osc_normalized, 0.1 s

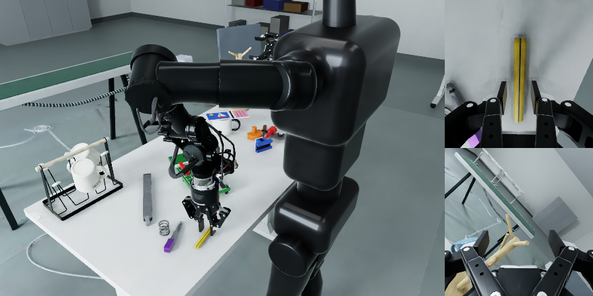R 510 -477 315, 99 16 -2, 12 -69 72, 87. L 188 263 19, -2 0 -100, -99 -16 2, 33. Camera -257 801 704, 50 -69 -52, -81 -59 0

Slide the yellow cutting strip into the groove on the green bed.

[0.000, 0.000, 0.000, 0.000, 0.000, 0.000, -1.00, 0.003, 0.001, -0.005, 0.000, 0.000, 0.000, 0.23]
